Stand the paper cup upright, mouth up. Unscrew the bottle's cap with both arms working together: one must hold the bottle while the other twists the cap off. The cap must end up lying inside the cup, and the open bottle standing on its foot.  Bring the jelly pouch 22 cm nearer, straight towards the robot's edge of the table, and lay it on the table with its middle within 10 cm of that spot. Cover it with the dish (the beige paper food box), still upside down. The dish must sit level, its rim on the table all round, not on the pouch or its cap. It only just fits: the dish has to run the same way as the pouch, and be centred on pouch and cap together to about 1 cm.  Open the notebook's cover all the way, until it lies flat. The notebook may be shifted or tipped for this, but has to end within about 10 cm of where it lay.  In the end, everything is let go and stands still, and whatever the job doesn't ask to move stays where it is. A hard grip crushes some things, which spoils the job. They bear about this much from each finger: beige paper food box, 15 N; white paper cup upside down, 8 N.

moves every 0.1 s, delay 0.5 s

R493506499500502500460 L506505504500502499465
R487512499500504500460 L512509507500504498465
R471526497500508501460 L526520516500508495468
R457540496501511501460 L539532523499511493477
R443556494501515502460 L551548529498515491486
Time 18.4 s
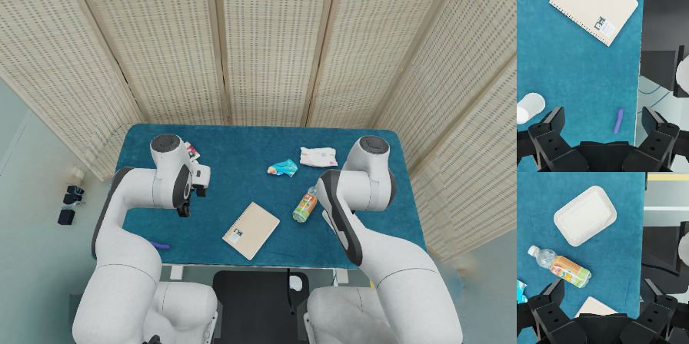C559 R569730355501600498495498400085e564643239 L443729356498600497497497400085e439644240

R435566493501517502460 L557561534497518490500
R432572491501519502460 L558572534496520489500
R433574491501520501463 L556578534495521489500
R435575492501520501472 L549584532494521489500
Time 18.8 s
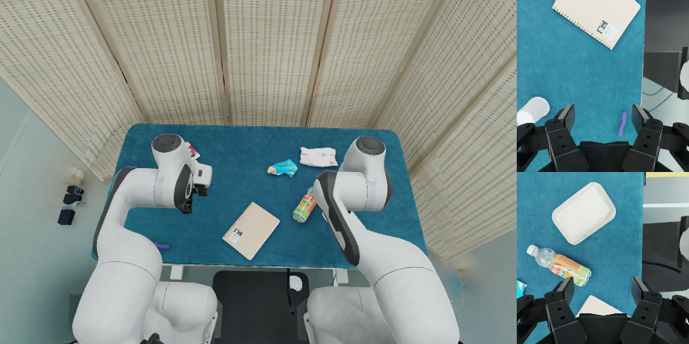C559 R564733355500600498489498401055e563642240 L447731360501600499492499400054e438642244

R436576493501521502481 L544586532494521489500
R439579493500521502490 L536589530493521489500
R441581493500521503500 L530593527493521489500
R450579494499519503500 L521587523494519491500
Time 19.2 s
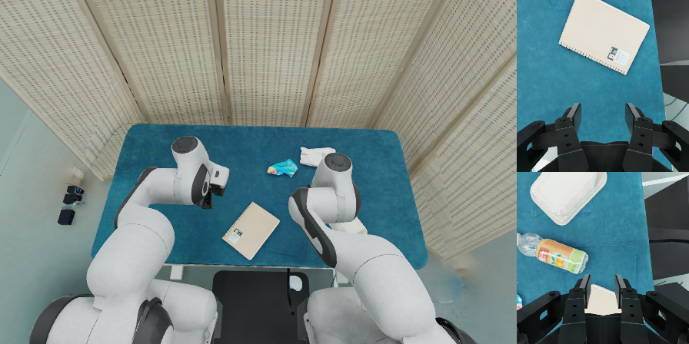C559 R544752354498600500473499404019e562640248 L464748368512599498474501403049e438637263

R458575495499517503500 L514581519495516492500
R471561497498513502499 L510563516496512494500
R478546501498511503499 L508547513498509496500
R485528503498507503499 L507528511499506497500
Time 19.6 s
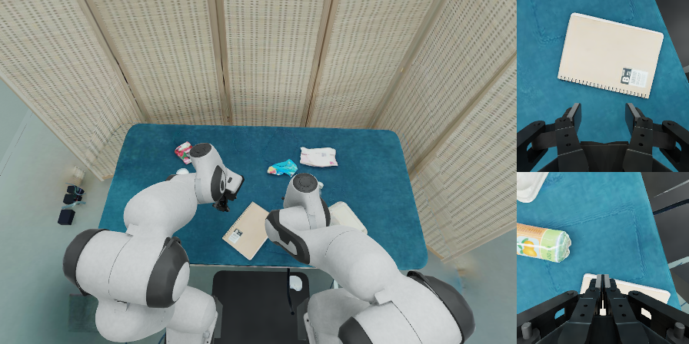C559 R528770353498600503457502410001e558637262 L475768373521597490457500410049e442636286

R490515505499505503499 L506515509500504498500
R495507505500503502499 L505507507
R498502505 L503504506
R500501504 L503504504
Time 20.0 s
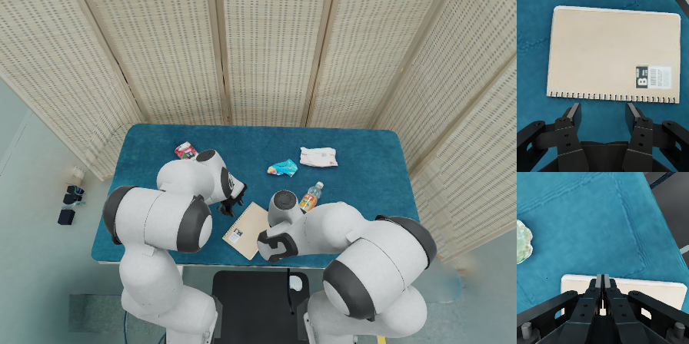C559 R516791350497600504443502418001e554637288 L478791376526595480443498418049e449643310

R500501503 L502504503
R501502502 L502504502
R501502502 L502505502
R501502502 L502505502
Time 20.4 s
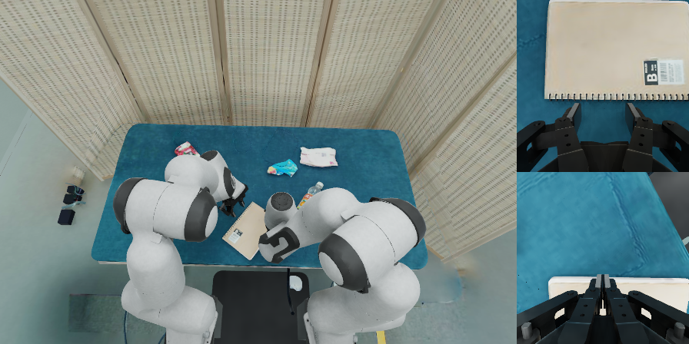C559 R514794351496600502441499420001e554639297 L479794377526594480441499420049e451646315

R501502502 L502505502
R501502502 L502505502
R501502501 L502505502
R501502500 L502504502
L502504502
L501503502
L501501501
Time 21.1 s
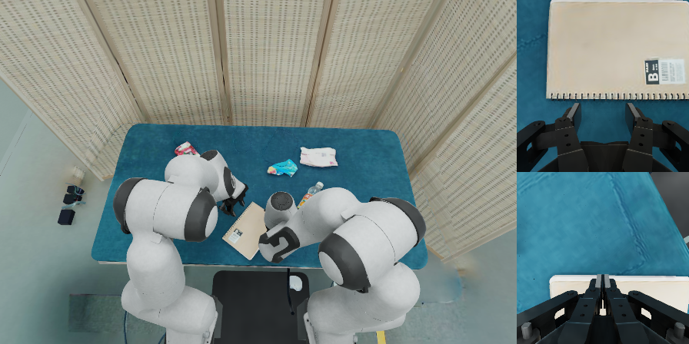C559 R514794352495600503440500420001e554639298 L479794378526594480440499420049e451646316

hold
hold
hold
R499505500 L501508500
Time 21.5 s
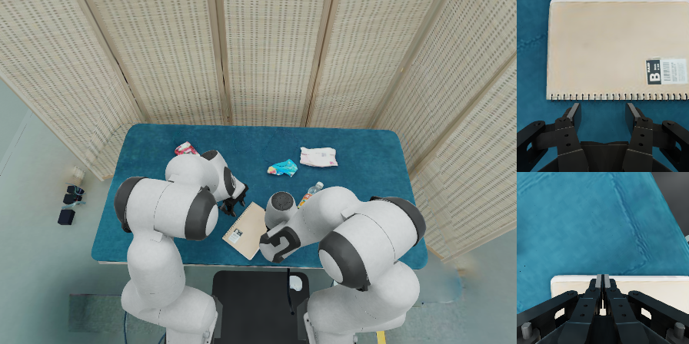C559 R514795352495600503440500420001e554639298 L480795378527594479440499420049e451646317

R497510500 L501515500
R497513499 L501518500
R495514499 L500519500
R494512499 L500516501
R494510500 L500514502
R495508500 L500511501
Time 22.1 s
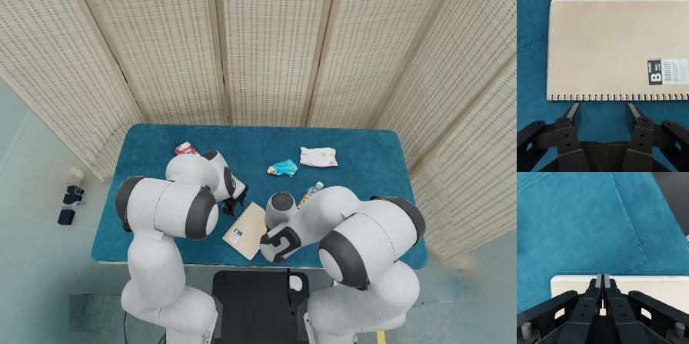C559 R514795352495600504440500420001e554640299 L480795378527594479440500420049e451647317

R496507499 L499509500
R497504499 L499506500
R496502500 L499505500
R496500501 L499505500
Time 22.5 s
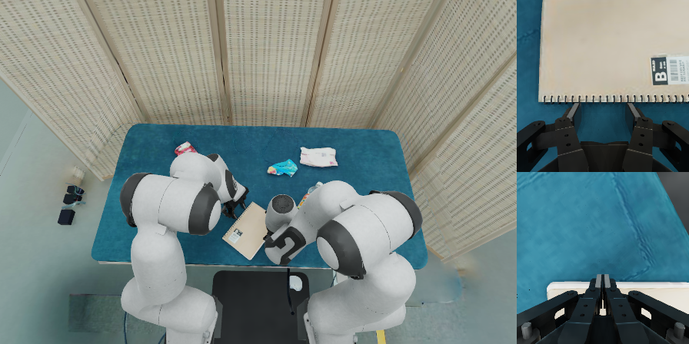C559 R514799351495600503440500420001e554641304 L480801377527594479440499420049e452649321

R496499502 L499505499
R496499502 L499505499
R496499502 L499505499
R496499502 L499505499
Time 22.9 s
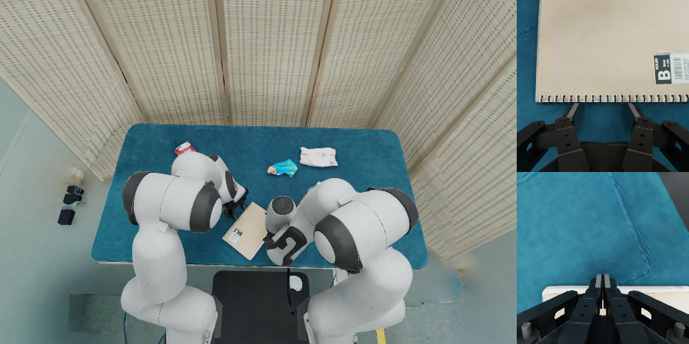C559 R514801351495600503440499420001e554642306 L480802377527594479440500420049e452650322

R496499501 L499505499
R496499501 L499505499
R497499501 L499505499
R498500501 L499505499
L499505499
L499505499
R498500501 L499505499
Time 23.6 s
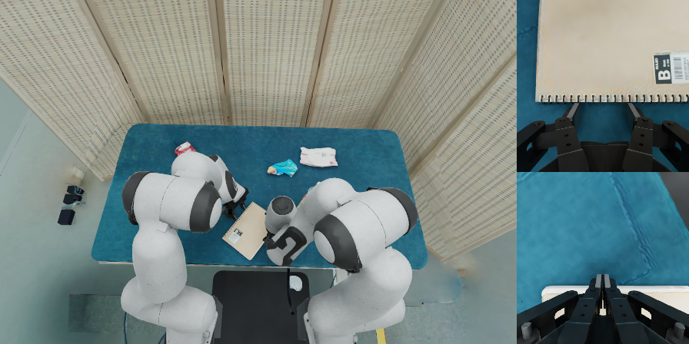C559 R514801351495600503440499420001e553642306 L480802377527594479440500420049e452650322

R498500501 L499505499
R498500500 L499505499
L499505499
L499505499
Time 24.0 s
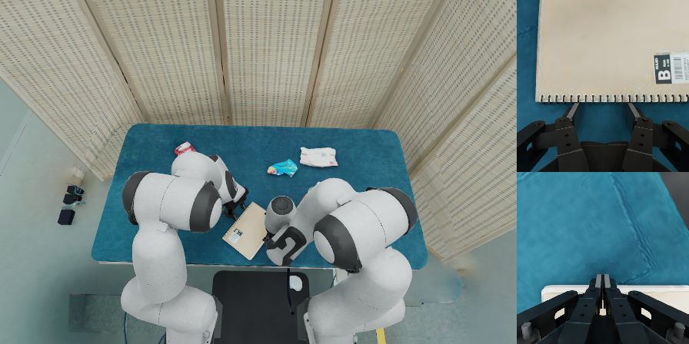C559 R514801351495600503440499420001e553642306 L480802377527594479440500420049e452650322

L499505499
L499505499
R500501500 L499505499
L499505499
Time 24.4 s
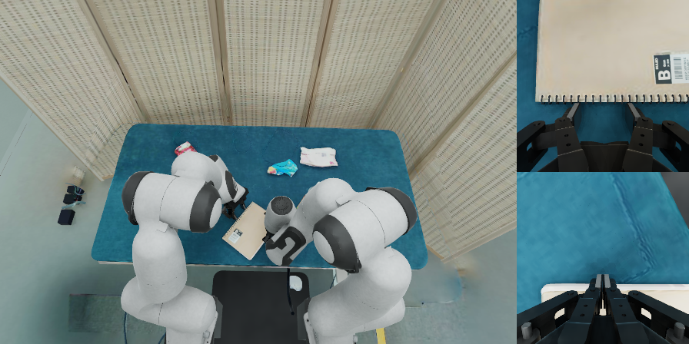C559 R514801351495600503440500420001e553642306 L480802377527594479440500420049e452650322

R500502500 L499505499
R500503500 L499505499
R500504500 L499505499
R500504500 L499505499
R499503501 L499505499
R499502501 L499505499
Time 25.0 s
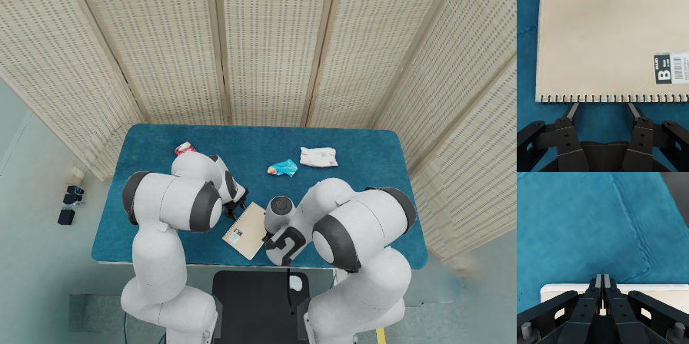C559 R514801351495600503440500420001e553643307 L480802377527594479440500420049e452650322

R499501501 L499505499
R499501501 L499505499
R499501501 L499505499
R499501501 L499505499
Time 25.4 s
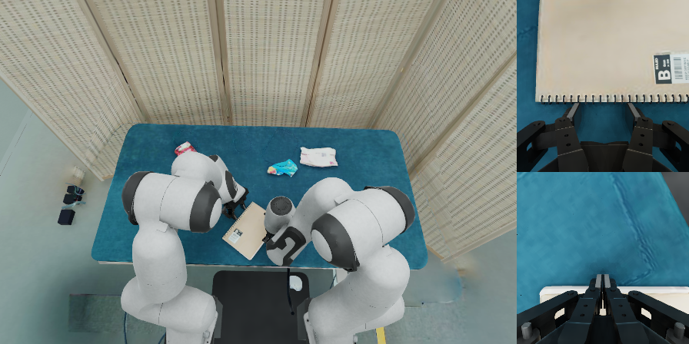C559 R514802351496600503440500420001e552643307 L480802377527594479440500420049e452650322

R499501501 L499505499
R499501501 L499505499
R499499501 L499505499
R499497501 L499505499
R498496501 L499505499
R497495502 L499505499
R497495502 L499505499
R498495502 L499505499
R500496501 L499505499
R501496500 L499505499
R502497500 L499505499
R502497500 L499505499
R502497500 L499505499
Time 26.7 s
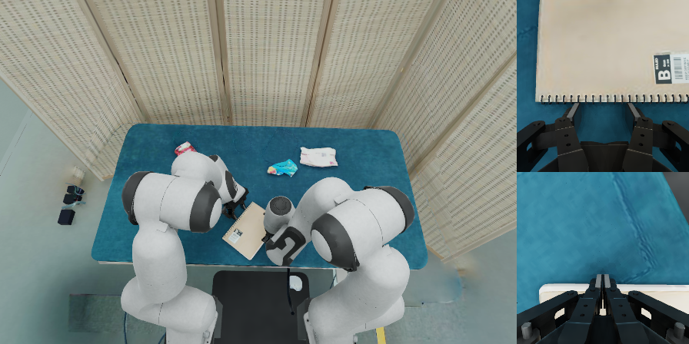C559 R513801351495600504440500420001e552643307 L480802377527594479440500420049e452650322

R502497500 L499505499
R502497500 L499505499
R502497500 L499505499
R503497499 L499505499
R503497499 L499505499
R504497499 L499505499
R504498499 L499505499
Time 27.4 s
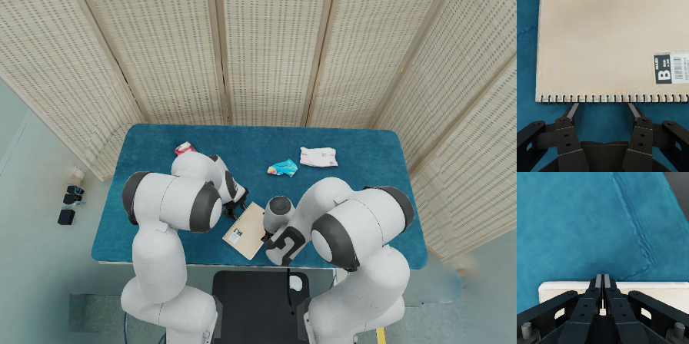C559 R512801352495600503439499421001e552643307 L480802377527594479440500420049e452650322

R504498499 L499505499
R503498499 L499505499
R503498499 L499505499
R503498499 L499505499
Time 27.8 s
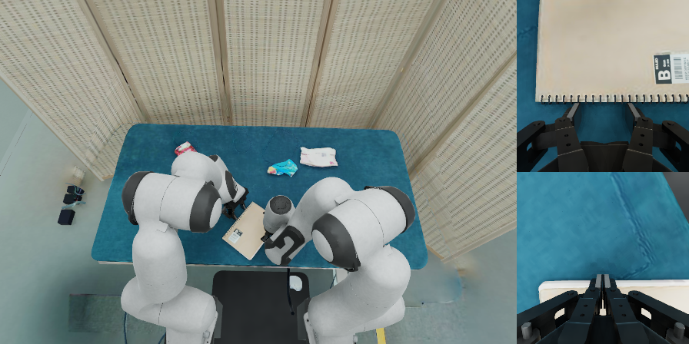C559 R512801352494600503439499421001e553643307 L480802377527594479440500420049e452650322

R503498499 L499505499
R503498499 L499505499
R503498499 L499505499
R502498499 L499505499
R502499498 L499505499
R501500498 L499505499
R501500498 L499505499
R501500498 L499505499
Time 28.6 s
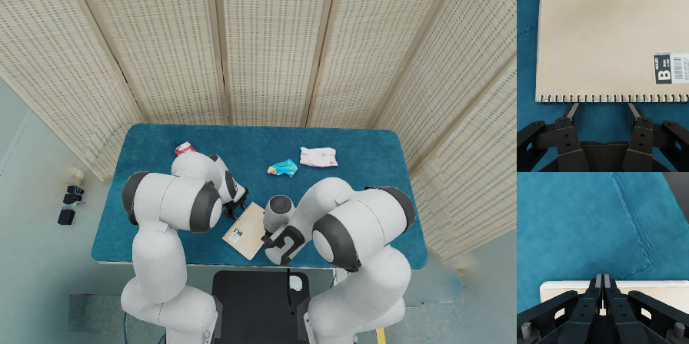C559 R513801352495600503439499420001e553643307 L480802377527594479440500420049e452650322

R503500496 L499505499
R505500495 L499505499
R505500495 L499505499
R504500496 L499505499
R503500496 L499505499
R502500497 L499505499
R502500497 L499505499
R502500497 L499505499
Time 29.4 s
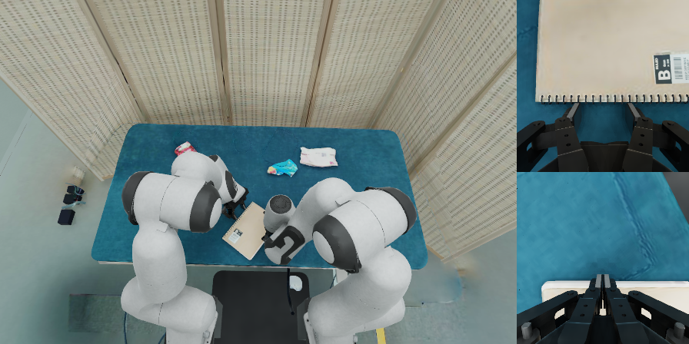C559 R513801352495600503440499420001e553642306 L480802377527594479440500420049e452650322

R502500497 L499505499
R502500497 L499505499
R502500498 L499505499
L499505499
L499505499
L499505499
L499505499
R498500502 L499505499
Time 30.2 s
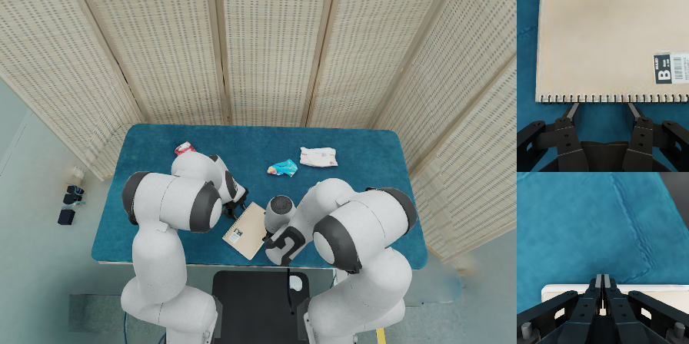C559 R514801351496600503440499420001e553642306 L480802377527594479440500420049e452650322

R496500502 L499505499
R496500502 L499505499
R496500502 L499505499
R496500502 L499505499
R496500502 L499505499
R497500502 L499505499
R497501502 L499505499
R497501501 L499505499
R498501501 L499505499
R498501501 L499505499
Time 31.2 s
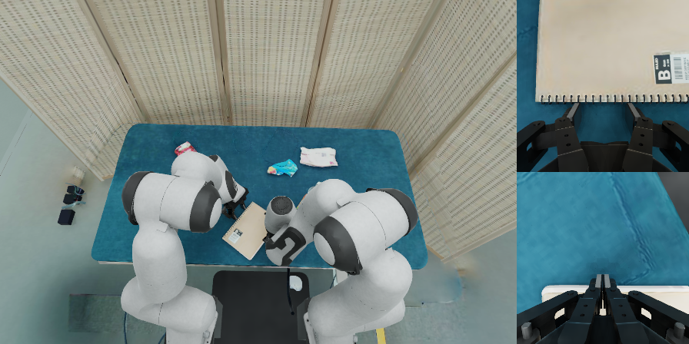C559 R514800351495600503440500420001e553642306 L480802377527594479440500420049e452650322

R498501501 L499505499
R498501501 L499505499
R498501501 L499505499
R498501501 L499505499
R498501501 L499505499
R498501500 L499505499
R498502500 L499505499
R499502499 L499505499
R499502499 L499505499
R499502499 L499505499
R499502499 L499505499
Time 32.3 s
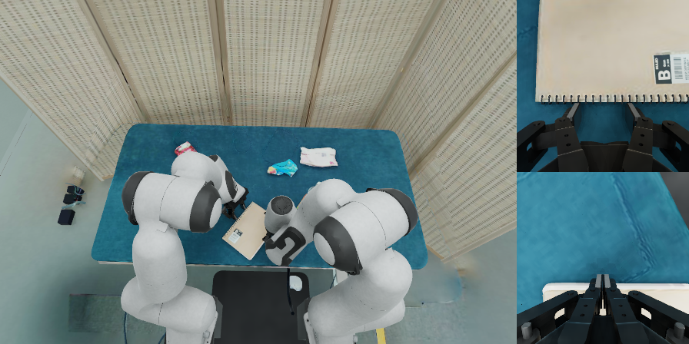C559 R514800351495600504440500420001e553642306 L480802377527594479440500420049e452650322

R499502499 L499505499
R499502499 L499505499
L499505499
L499505499
L499505499
R502501500 L499505499
R502500500 L499505499
L499505499
L499505499
L499505499
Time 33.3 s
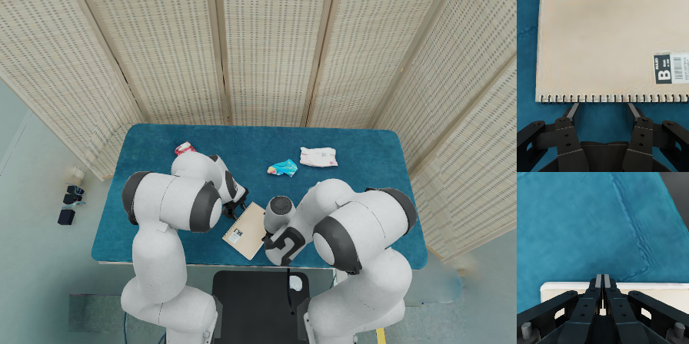C559 R513800351495600503440500420001e553642306 L480802377527594479440500420049e452650322

L499505499
L499505499
L499505499
L499505499
L499505499
R501501499 L499505499
R501502499 L499505499
R501503499 L499505499
R501504499 L499505499
R500505499 L499505499
R499505499 L499505499
R498505499 L499505499
R497504499 L499505499
R497503500 L499505499
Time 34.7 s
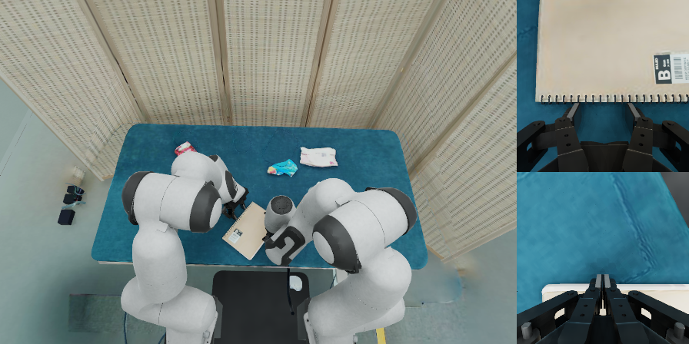C559 R514801351495600503439500421001e553642306 L480802377527594479440500420049e452650322

R497502500 L499505499
R497502500 L499505499
R497501500 L499505499
R497501500 L499505499
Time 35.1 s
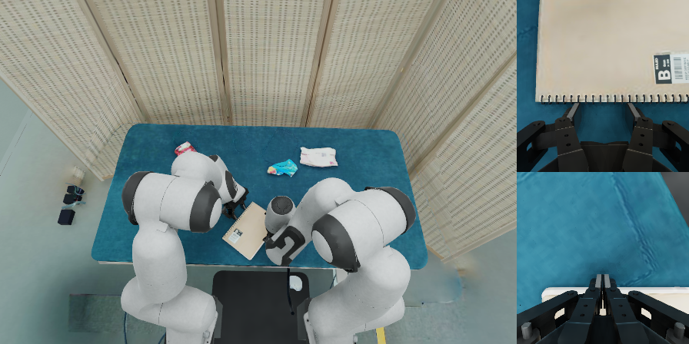C559 R515802351496600503439499421001e553643307 L480802377527594479440500420049e452650322

R497501500 L499505499
R497501500 L499505499
R497501500 L499505499
R497502500 L499505499
R498502500 L499505499
L499505499
L499505499
L499505499
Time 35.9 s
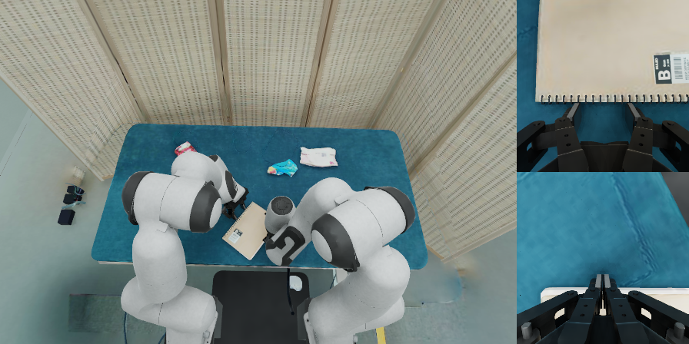C559 R514802351495600503440500420001e552643307 L480802377527594479440500420049e452650322

L499505499
L499505499
L499505499
L499505499
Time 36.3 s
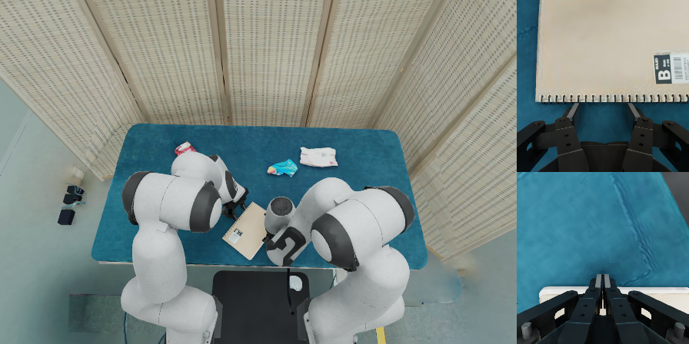C559 R514802351495600503440500420001e552643307 L480802377527594479440500420049e452650322

L499505499
R496501503 L499505499
R492500506 L499505499
R489500508 L499505499
R485500511 L499505499
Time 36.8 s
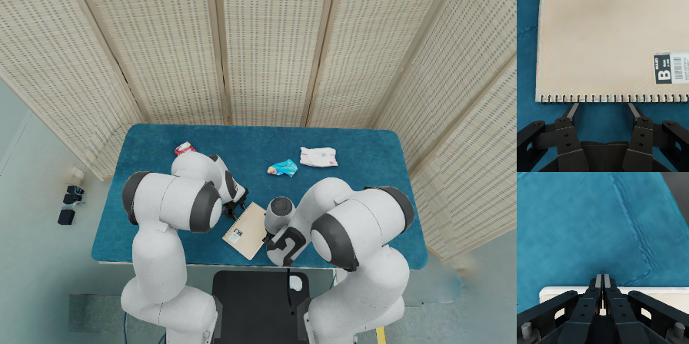C559 R514802351495600503440500420001e552643307 L480802377527594479440500420049e452650322

R487498508 L499505499
R500500500 L499505499
L499505499
L499505499
L499505499
R499500501 L499505499
R497500502 L499505499
R496500503 L499505499
R494499504 L499505499
R494499504 L499505499
R494499504 L499505499
R494499504 L499505499
R494499504 L499505499
R494499504 L499505499
R494499504 L499505499
R494499504 L499505499
R494499504 L499505499
R492499506 L499505499
R490499508 L499505499
R488498508 L499505499
R487497509 L499505499
R487495509 L499505499
R487493510 L499505499
R487491510 L499505499
R487489510 L499505499
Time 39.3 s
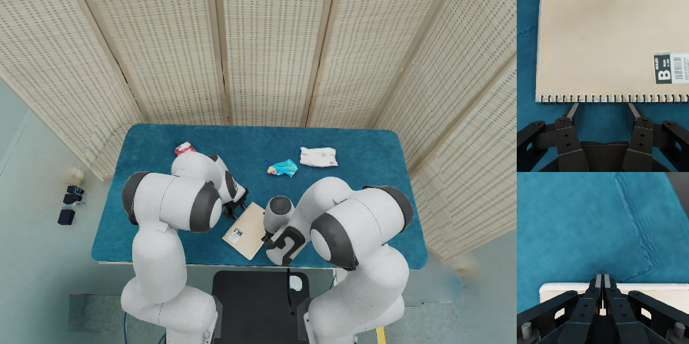C559 R513802352495600503440500420001e552643308 L480802377527594479440500420049e452650322

R488485510 L500505499
R489482510 L501505498
R489476511504498504499 L501505497
R489471511507497506499 L502505497
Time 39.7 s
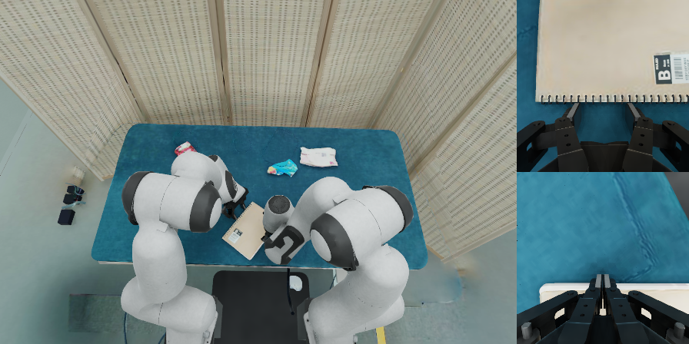C559 R513802352496600503439500421001e552643308 L480802377527594479440500420049e452650322

R488466512510497509499 L502505496
R489463513513497512499 L503505495
R491464514513497511499 L503505494
R495467514513497509499 L504505493
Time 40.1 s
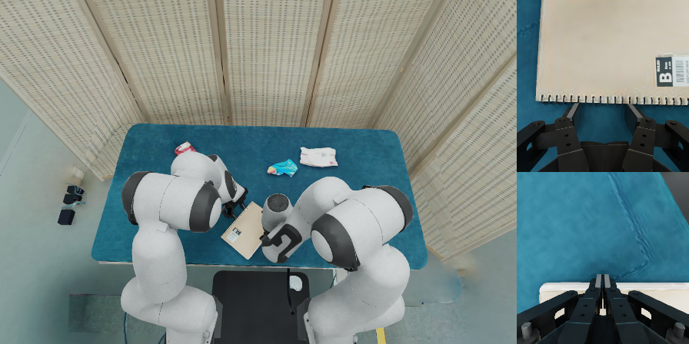C559 R511801352495600501438498422001e553643307 L479802378527594480440500420049e452650322

R500476513511497505499 L504504492
R502484511509496502499 L504504492
R504490509506497500499 L504503492
R504492509505497499499 L504503492
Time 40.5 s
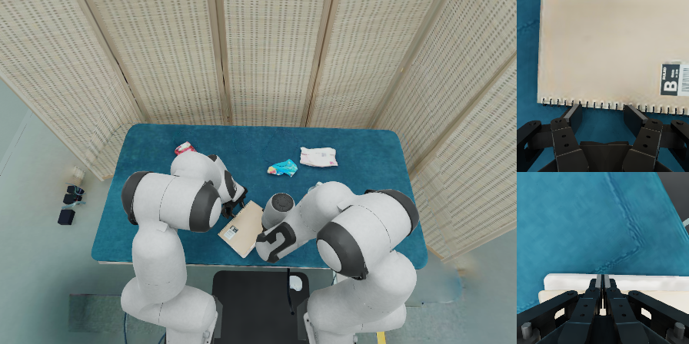C559 R507795353484599506437495422001e554641302 L479802379527594481441501420049e452650322

R504493508504498499499 L504503492
R505493508504498499499 L504503492
R505493508504498499499 L504503492
R505493508504498499499 L504503492
